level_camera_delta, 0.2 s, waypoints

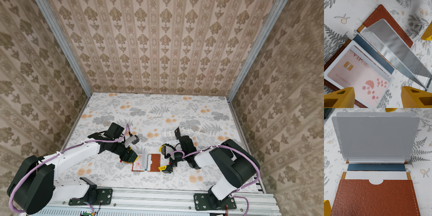R 2 795 302, -91 41 1, 1 -2 100, 92. L -138 755 305, 65 76 -3, 54 -49 -68, 42. Camera 837, 1 76 65, 100 -1 0

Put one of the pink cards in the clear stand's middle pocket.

R506511496497501498501 L494508494512521511499
